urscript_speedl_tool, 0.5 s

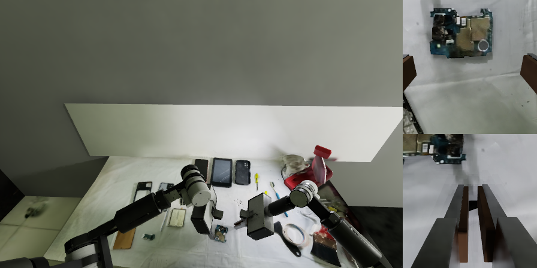R 137 762 395, -56 82 13, 22 0 98, 6. L 38 725 373, 27 96 -6, -23 0 -97, 74. Base. Camera 785, -1 60 80, 100 1 0

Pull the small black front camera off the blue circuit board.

speedl(in_tool([-0.009, 0.005, 0.007, 0.00, 0.00, 0.00]), a=5) # right
rq_move(237) # right
speedl(in_tool([-0.155, 0.076, -0.109, 0.00, 0.00, 0.00]), a=5) # left
rq_move(0) # left
set_base([0.000, 0.000, 0.000])
